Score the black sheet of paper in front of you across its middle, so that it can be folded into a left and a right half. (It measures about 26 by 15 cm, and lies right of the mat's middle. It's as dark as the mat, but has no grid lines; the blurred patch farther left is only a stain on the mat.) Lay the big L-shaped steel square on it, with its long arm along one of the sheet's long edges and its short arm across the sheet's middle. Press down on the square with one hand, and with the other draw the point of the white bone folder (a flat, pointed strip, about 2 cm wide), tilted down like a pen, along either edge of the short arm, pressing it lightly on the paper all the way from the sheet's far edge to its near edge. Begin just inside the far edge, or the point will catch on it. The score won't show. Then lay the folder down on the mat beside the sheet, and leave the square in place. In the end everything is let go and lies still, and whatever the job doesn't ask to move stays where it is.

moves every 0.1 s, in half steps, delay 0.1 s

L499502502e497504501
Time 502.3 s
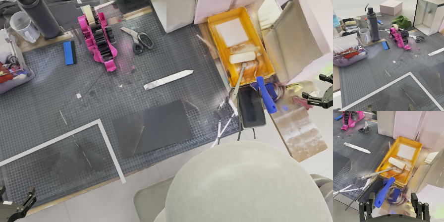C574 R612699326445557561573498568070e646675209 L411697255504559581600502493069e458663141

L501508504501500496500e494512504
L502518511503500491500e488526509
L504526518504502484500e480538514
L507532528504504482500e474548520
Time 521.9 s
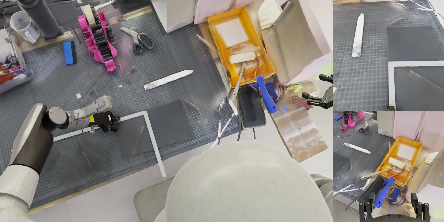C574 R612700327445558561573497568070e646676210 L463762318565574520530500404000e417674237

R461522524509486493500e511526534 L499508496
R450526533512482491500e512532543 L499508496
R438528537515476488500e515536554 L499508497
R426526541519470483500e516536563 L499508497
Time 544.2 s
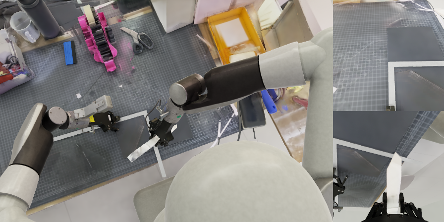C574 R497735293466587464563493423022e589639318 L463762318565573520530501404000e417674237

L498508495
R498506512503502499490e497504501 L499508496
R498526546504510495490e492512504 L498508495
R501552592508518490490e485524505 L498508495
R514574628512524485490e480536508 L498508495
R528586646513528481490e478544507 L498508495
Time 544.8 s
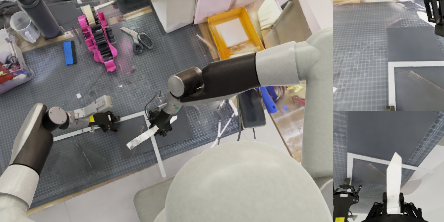C574 R497743310467590473554495416022e587642318 L463762318565573520530501404000e417674237

R543592653516530480490e476548506 L498508495
R552590644516528478490e475548504 L498508495
R558578623514524479490e478544503 L498508495
R553560595511518483490e483536500 L498508495
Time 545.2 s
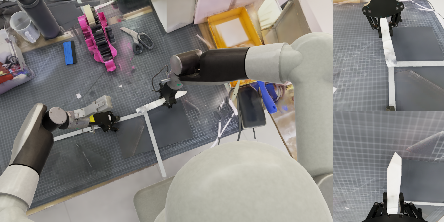C574 R506759340476596489537498407022e583650319 L463762318565573520530501404000e417674237

R537538558506512489490e489524500 L498508495
R516518521502506494490e496510501 L498508495
R505508504 L498508495
R502504501 L498508495
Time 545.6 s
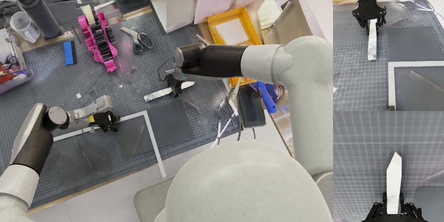C574 R511764347480598492532499405022e581654319 L463762318565573520530501404000e417674237

L498508495
L498508495
L498508495
L498508495
L498508495
L498508495
R502500501500500500514 L498496495
R502500501500500500514 L496486494
R500498500500500500512 L493476495500500500540
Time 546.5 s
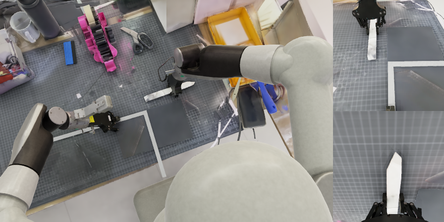C574 R511764347480598492532499405031e581654319 L463762317564574520530500405000e416674236

R500496500 L494468500503500499540
Re513510500 L495476502503500499540
R500484500e516502502 L494470504503500499540
R498474495 L490460503503500499528
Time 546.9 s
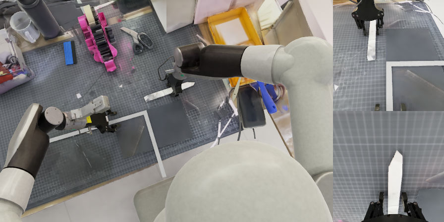C574 R511763347481598493532499405035e583653319 L462758316564574519529500404053e415671234

R511450498501500503535 L486450503503500499516
R526430499501500503535 L483448500
R540420502501500503524 L480442501
R547420498502500501507 L478440501
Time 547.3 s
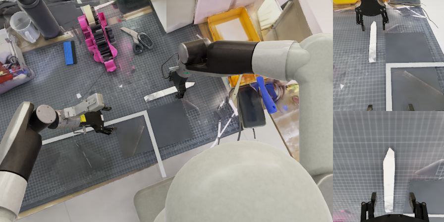C574 R516752346480598492532499405068e589648319 L458749315564574519529499404069e413668231

R532452501 L488460504
R509482503 L495482507
L501492504
L501494504
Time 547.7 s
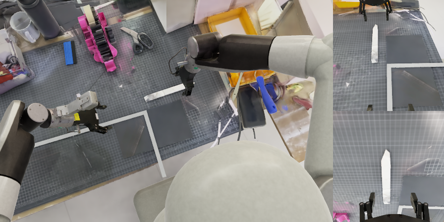C574 R520746346480598493532500405069e595643318 L456744315564574520529500404069e412666229

L502494505
L502494505
L501494504
hold
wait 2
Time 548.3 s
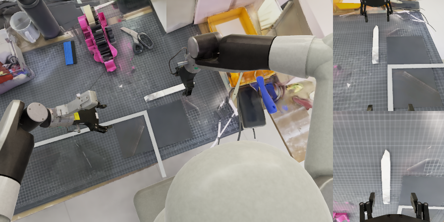C574 R520746346480598493532500405069e595642318 L456744315565574520529500404069e412666229

hold
hold
hold
hold
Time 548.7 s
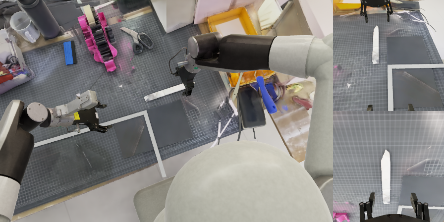C574 R520746346480598493532500405069e595642318 L457744315565574520529500404069e412666229

hold
hold
hold
hold
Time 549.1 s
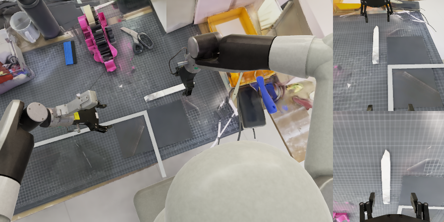C574 R520746346480598493532500405069e595642318 L457744315565574520529500404069e412666229

hold
hold
hold
hold
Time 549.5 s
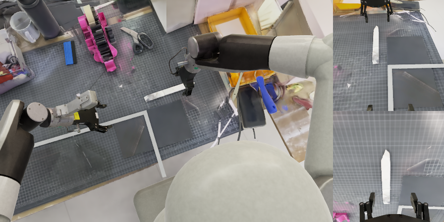C574 R520746346480598493532500405069e595642318 L457744315565574520529500404069e412666229

done
